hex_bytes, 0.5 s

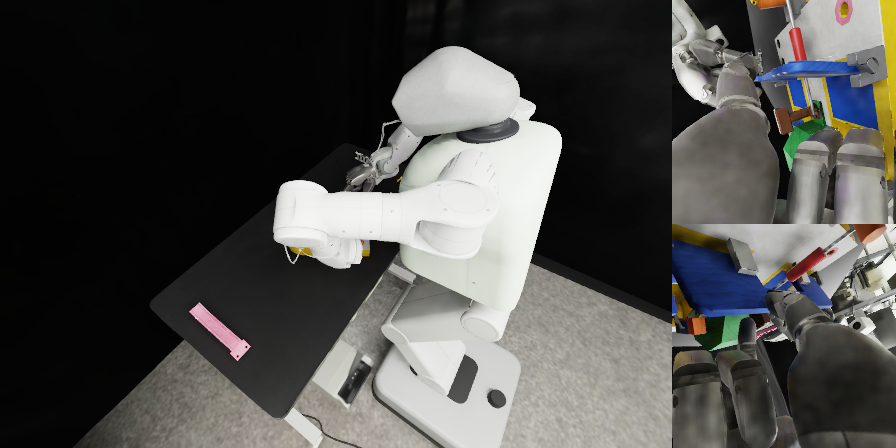R 63 825 858, -24 83 -50, 97 19 -14, 20, tips -44 -81 196, -42 -108 196, -24 -79 96, -4 -83 91, 16 -88 80. L 37 838 716, 57 52 64, -77 61 18, 92, tips -57 44 199, -59 153 198, -25 76 100, -5 79 94, 14 83 85. Camera 935, 0 74 67, 100 0 0

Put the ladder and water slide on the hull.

7CF7F06D2800800800C10800800800800800800800800800800800800800800800800800800800800800006800800800800800800800800800800800800800800800
